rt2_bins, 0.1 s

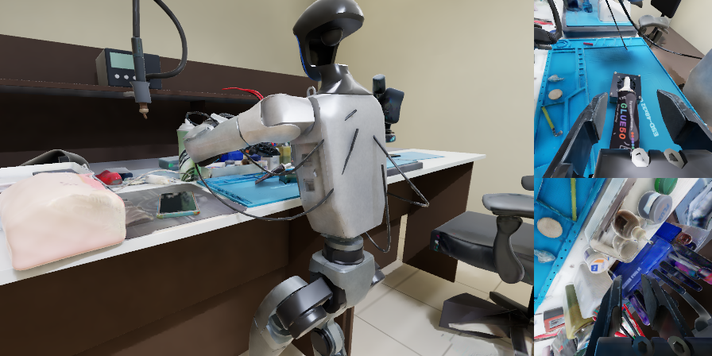R 425 -98 104, 57 9 -82, 63 58 51, 20. L 243 -29 90, -35 -84 -42, -94 32 13, 56. Camera -399 493 191, 77 -60 -21, -61 -79 0

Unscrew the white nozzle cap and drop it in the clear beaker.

0 125 125 134 134 126 115 194 128 128 128 128 128 128 81
